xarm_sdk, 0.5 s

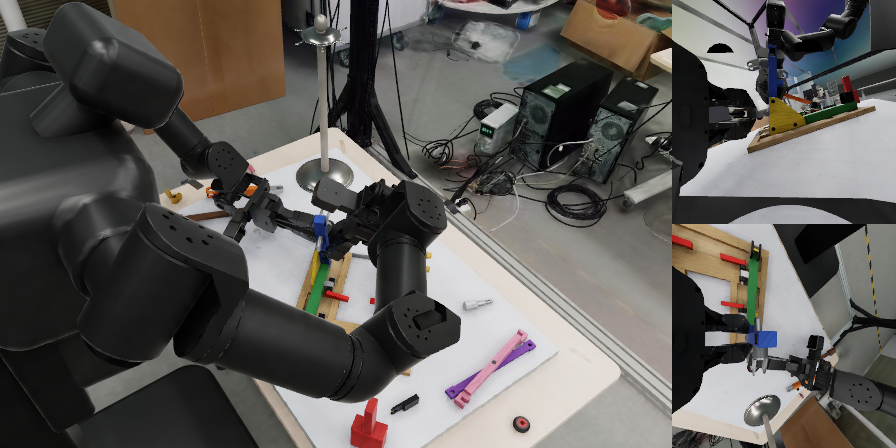R 412 72 94, -18 52 -84, 69 68 27, 18. L 439 130 70, 51 -86 -4, 21 17 -96, 22. Camera -52 -630 977, 40 59 -70, 83 -56 0
right.set_servo_cartesian([411.5, 71.6, 94.4, 162.3, -28.6, 143.3])
right.set_gripper_position(142)
left.set_servo_cartesian([439.5, 129.7, 70.4, -92.3, 15.7, -150.1])
left.set_gripper_position(170)

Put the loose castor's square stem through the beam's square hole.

right.set_servo_cartesian([411.3, 71.4, 94.4, 162.3, -28.7, 143.3])
right.set_gripper_position(0)
left.set_servo_cartesian([436.9, 126.8, 70.0, -93.3, 15.2, -150.5])
left.set_gripper_position(0)
